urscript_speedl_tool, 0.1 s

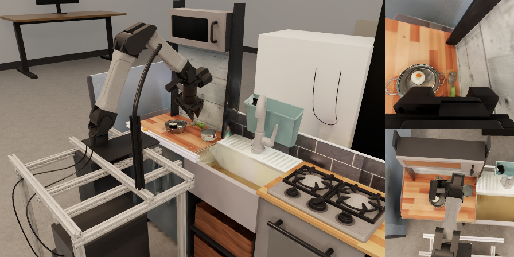R 10 521 1299, -6 81 59, 73 -36 57, 27. Camera 679, 0 40 92, 100 0 0

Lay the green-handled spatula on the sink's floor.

speedl(in_tool([-0.009, -0.010, 0.017, 0.06, -0.02, -0.03]), a=5)
rq_move(163)
